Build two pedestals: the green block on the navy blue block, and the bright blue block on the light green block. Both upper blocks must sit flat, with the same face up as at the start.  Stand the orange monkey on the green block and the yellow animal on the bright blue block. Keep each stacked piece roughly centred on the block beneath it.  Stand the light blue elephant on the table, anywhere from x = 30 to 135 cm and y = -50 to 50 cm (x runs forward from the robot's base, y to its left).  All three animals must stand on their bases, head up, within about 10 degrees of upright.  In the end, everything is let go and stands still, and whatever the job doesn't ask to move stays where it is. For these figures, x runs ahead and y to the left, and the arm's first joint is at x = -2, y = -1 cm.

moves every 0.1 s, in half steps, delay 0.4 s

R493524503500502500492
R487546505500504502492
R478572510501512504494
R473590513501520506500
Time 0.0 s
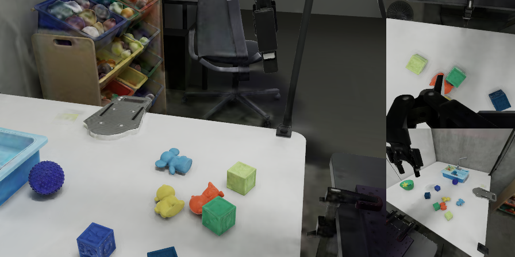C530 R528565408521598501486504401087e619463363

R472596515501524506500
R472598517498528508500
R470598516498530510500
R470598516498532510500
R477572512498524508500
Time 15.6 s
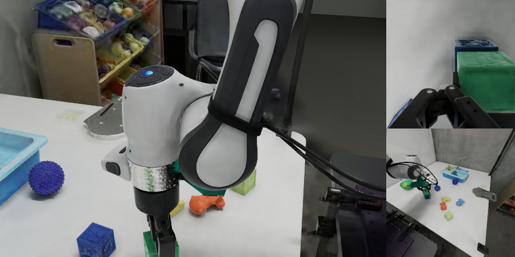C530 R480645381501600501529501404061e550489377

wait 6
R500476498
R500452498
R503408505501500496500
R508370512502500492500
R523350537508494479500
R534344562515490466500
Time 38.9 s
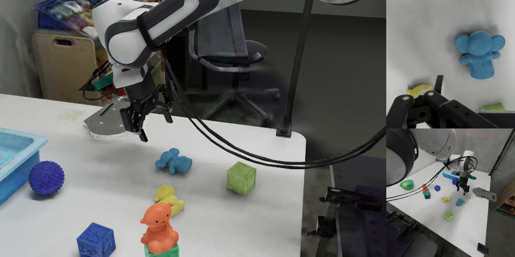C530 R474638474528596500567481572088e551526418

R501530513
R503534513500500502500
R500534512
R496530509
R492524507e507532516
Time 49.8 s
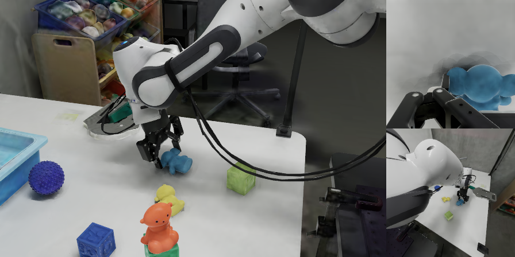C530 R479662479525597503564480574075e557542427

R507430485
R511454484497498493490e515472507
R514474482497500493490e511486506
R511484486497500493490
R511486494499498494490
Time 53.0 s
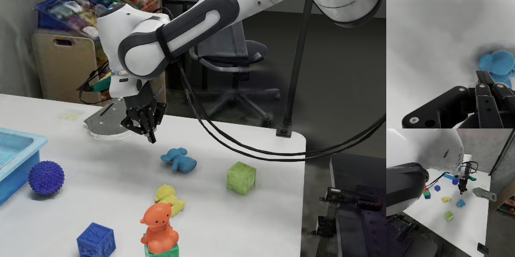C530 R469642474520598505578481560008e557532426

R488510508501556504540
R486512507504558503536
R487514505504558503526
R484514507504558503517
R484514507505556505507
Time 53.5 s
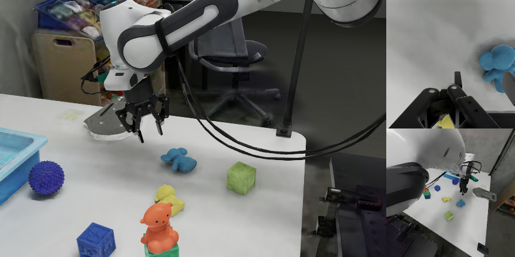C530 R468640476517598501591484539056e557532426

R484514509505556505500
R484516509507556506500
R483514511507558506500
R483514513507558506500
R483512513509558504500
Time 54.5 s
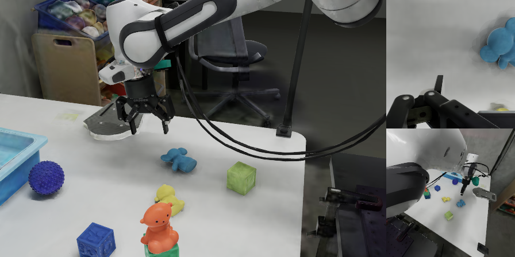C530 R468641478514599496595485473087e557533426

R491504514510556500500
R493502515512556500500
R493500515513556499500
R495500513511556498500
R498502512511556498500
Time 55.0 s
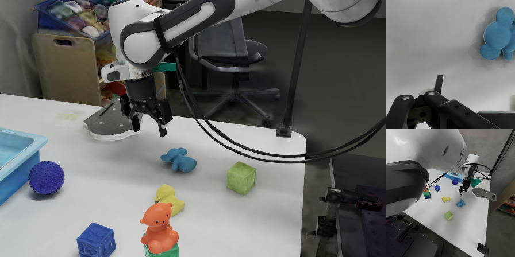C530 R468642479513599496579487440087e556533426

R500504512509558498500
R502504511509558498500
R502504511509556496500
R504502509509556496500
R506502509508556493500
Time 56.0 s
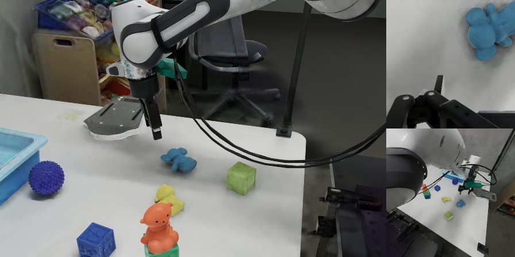C530 R470642482515599495527492404087e555533424

R513506505502556490500
R511510504502556490500
R511514504502556490500
R509516504502558492500
R507520504502558492500
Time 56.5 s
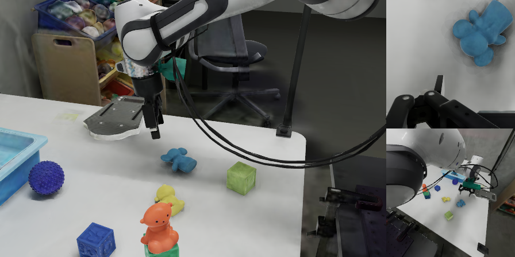C530 R474642483517598492489494401087e554533424

R507520504500558492500
R507520504500558492500
R505520505498558491500
R505520505498556491500e487554493
R505522507498556491500
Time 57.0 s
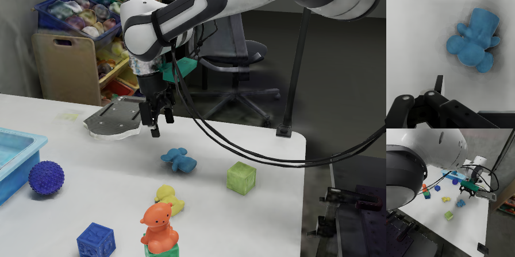C530 R477642483518597487459495409087e555534424

R504524511498548491500
R500524510499540494500
R494522507499528496500
R493520503501516496500
R492516500500510498500
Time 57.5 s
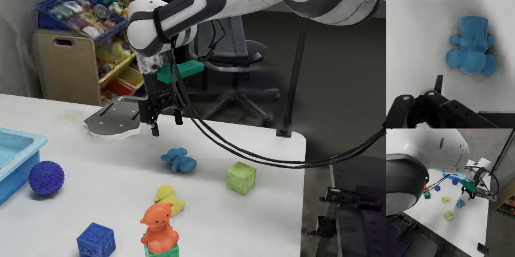C530 R480643484517596479431496428087e555537425

R492516500500506498500
R494514499500506498500
R496514499
R493512503
R495506505
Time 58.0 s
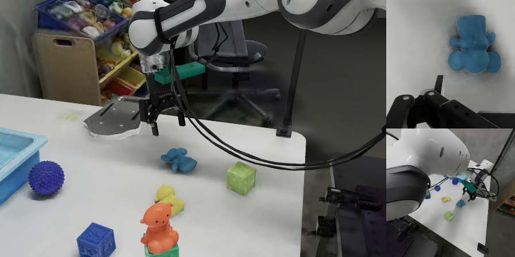C530 R480644485516596476423497437087e554542425

R494498507
R497494505
R499494504
R502496502
hold
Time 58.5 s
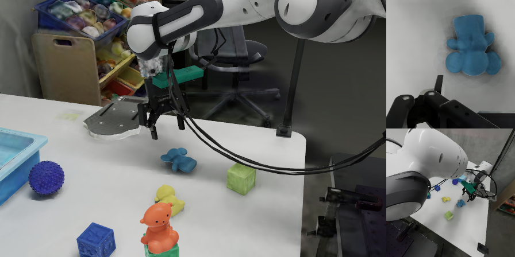C530 R480646484517596476421498438087e553545424

hold
hold
hold
hold
R510520492498500502500
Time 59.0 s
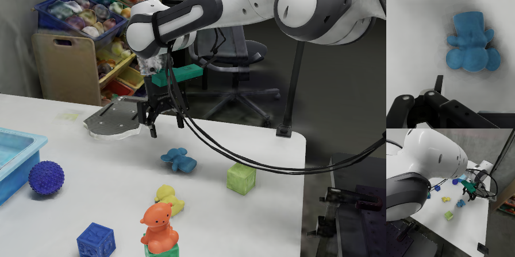C530 R479645485516596476421498439087e553546424

R517542485495498503500
R520560482
R518564483
R511550488
R506542489
R502534492
R499532494
R498524498
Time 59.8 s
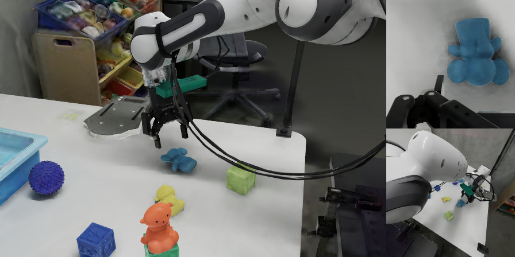C530 R483654482517595474421497439087e554546424

R498522500
R498520502
R498522502
R498520502
R498520500
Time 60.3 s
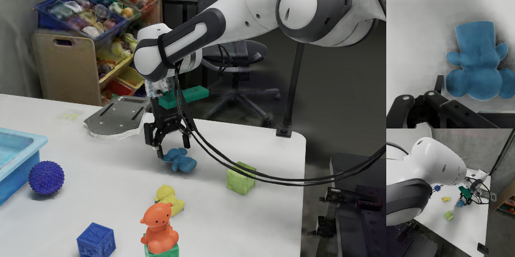C530 R484659480517595473421497439087e555547425

R498520500
R498514502
R497510504
R497506505
R497504505
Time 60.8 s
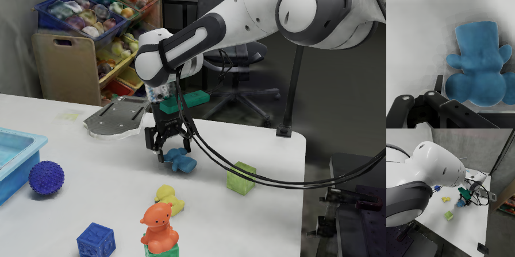C530 R484662479517595473421497439087e555548425

R497504504
hold
hold
R500494500
R500494498
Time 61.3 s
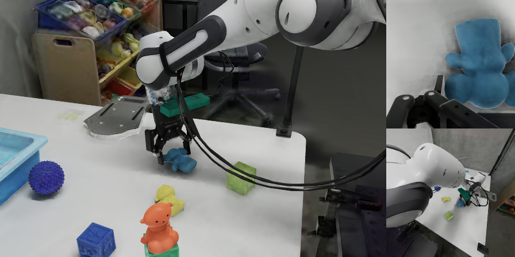C530 R484664480516595474421496439087e555548425

R500492498
R500494498
R500494498
hold
hold
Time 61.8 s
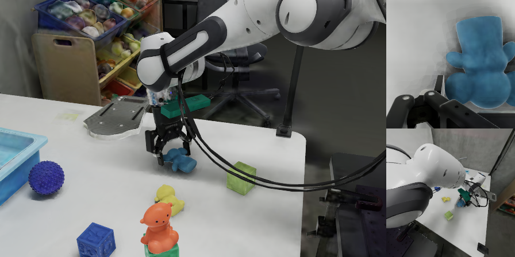C530 R484664480515596474421496438087e555548425

hold
hold
hold
hold
hold
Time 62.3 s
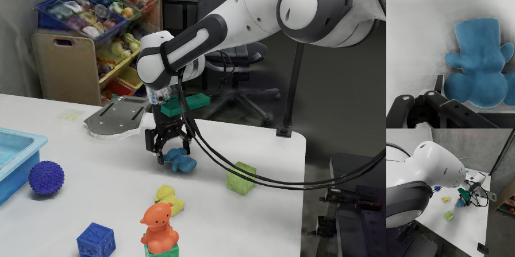C530 R484663480515595474422495438087e555547425

R500500502500502500460
R500500502500502500460
R500500502500502500460
R500502500500502500460
R500502500500502500460
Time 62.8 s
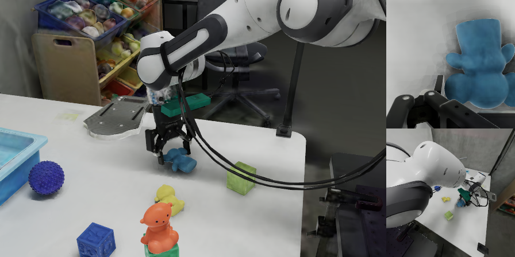C530 R484664480515595474422496438086e555547425

R500502500500500500460
R500502500500500500460
hold
hold
hold
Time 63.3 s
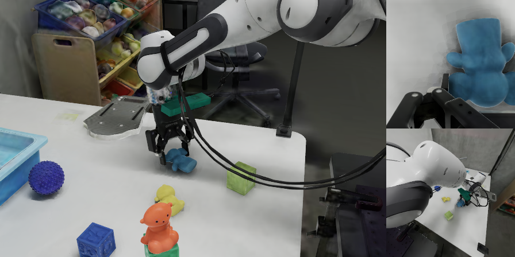C530 R484663480515595474422495438076e555546425

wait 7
R500484500
R500466500
R500440500
R500414500
R503404496
R506402491
R511426486
R514452482497502495490
R514472482495504495490
R512482482495504495490
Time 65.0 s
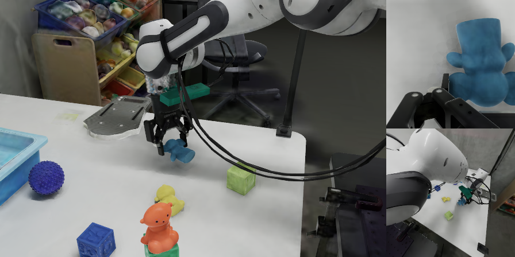C530 R482654482513596476422495437076e556541426

R509486486496504497490
R507484487
R504482491
R504484493
R501488494
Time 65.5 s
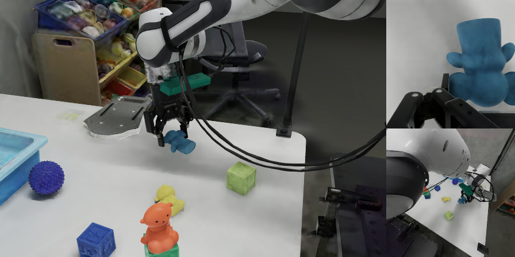C530 R483650481514596476422495437076e557535426

R501496496
hold
R498504500
R498504502
R498504502
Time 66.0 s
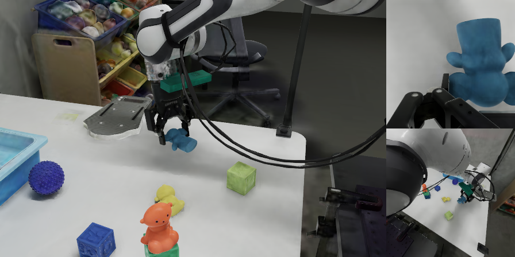C530 R484647480515596475421496438076e557532426

R497502504
R497502504
R497502504
R497502504
R497502504
R497502504
R497502504
R497502504
R497502504
R497502504
R497504504
R498504502
R498504502
R498504502
R482496490500508500490
R464488476500516500490
R446474464500530500490
R434466456500540500490
R435462460507546504490
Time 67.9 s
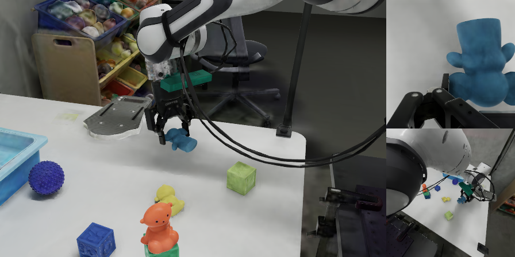C530 R484647480514596474421495439076e557532426

R443460468515548505490
R460460477527546508490
R480460477533542509490
R500460482537540508490
R519462488540540504490
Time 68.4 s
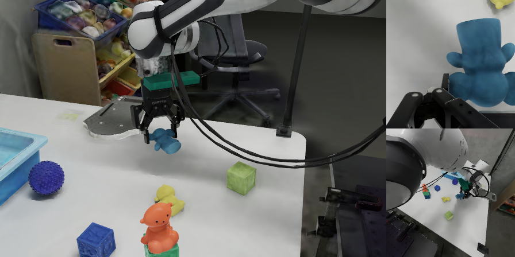C530 R473644475506596472411493456076e556531424

R532464494543538501490
R539464500543538499490
R542466505545538499490
R545468509545538499490
R548470514545536499490
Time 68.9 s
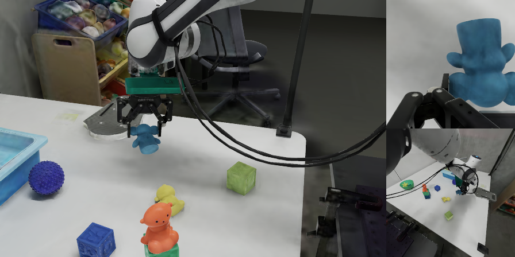C530 R464640475492599494402491482076e555518419

R549472518544536497490
R552474523544536497490
R552476527544536497490
R553480531544536497490
R554484536542536494490
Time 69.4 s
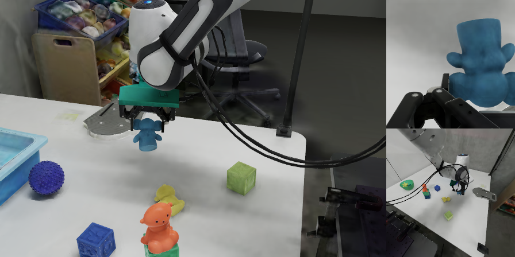C530 R466637479493598520400492501076e551510410

R555492540542536492490
R556502546542536492490
R560510553545530489490
R565514560548524483490
R563516568553518480490e447592430
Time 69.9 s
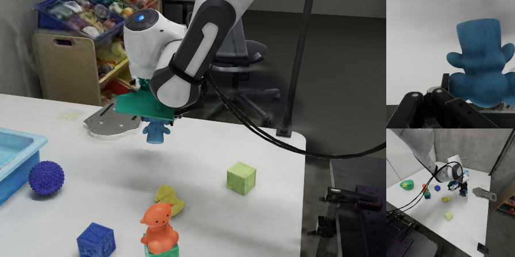C530 R473634486504589545403493523076e542509396

R561516572555512481490e449610432
R553518568557508479490
R548520563555504479490
R540528555551504480490
R535530548544502483490
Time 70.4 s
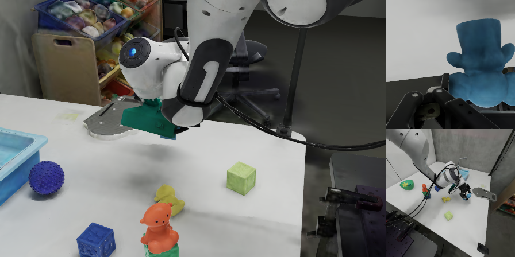C530 R483636495519573565407491537076e534519384

R524522540533502488490
R518520530522500492490
R513514525515500495490
R512512519509502496490
R513510517507502497490
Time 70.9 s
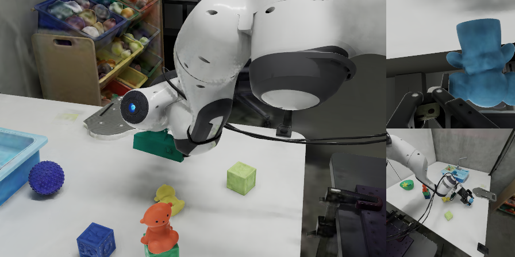C530 R490643503528549583408490537076e528539375

R515510515505502497490
R517506516e503498523
R519508516e503496525
R519510516
R520516514
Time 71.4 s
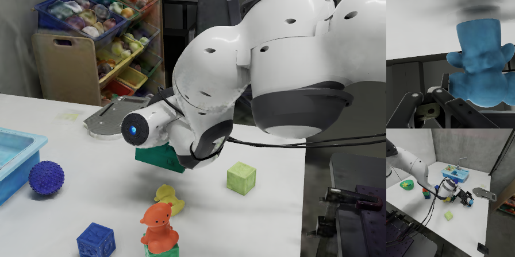C530 R490647504528544585407489536076e528547374

R520514512
R520510512
R520506512
R518504512
R518504510
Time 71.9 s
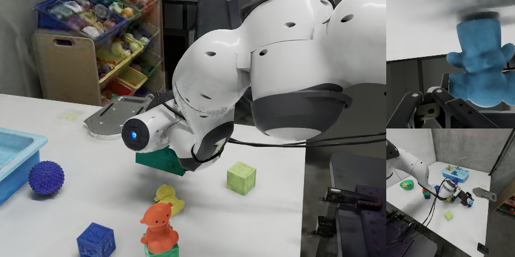C530 R490648505528543586407489535076e528549375

R515504507
R514504501
R511504498
R511504496
R511504496
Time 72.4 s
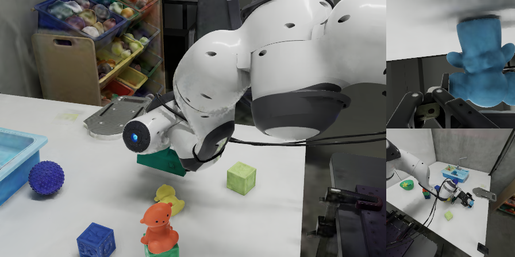C530 R491649506528542586407489536076e528549377

R511504496
R511504496
R509504496
R509504496
R509504496
R509504494
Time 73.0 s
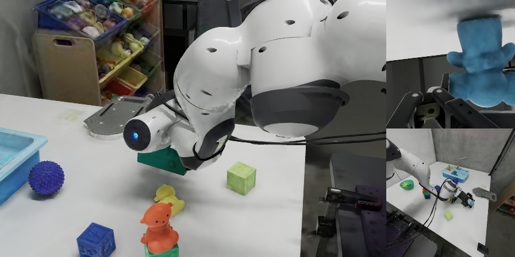C530 R491649507529542586407489536076e529549378

R509504494498502500514
R509504494498502500512
R509504494498502500512
R503502495500500500507
R493492496
R488488498
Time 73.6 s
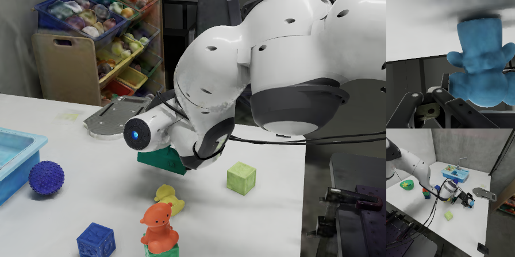C530 R492649507529543586408489537081e529548378

R488488498
R490488498
R494490499
R498492502
R502496502
